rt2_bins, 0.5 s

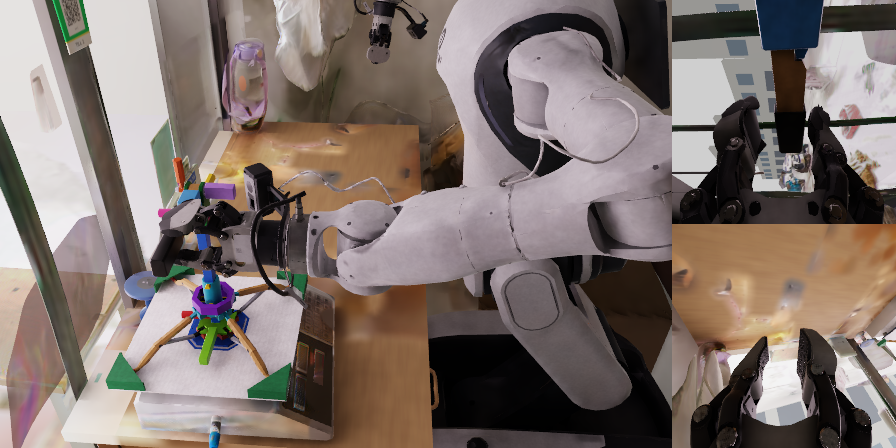R 246 -510 288, 13 31 -94, -22 94 28, 29. L 491 445 388, 100 -1 0, 0 -1 -100, 45. Camera 245 1013 825, 6 -81 -58, -100 -7 0

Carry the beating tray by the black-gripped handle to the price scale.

0 128 128 128 128 128 128 191 92 129 129 128 128 128 158
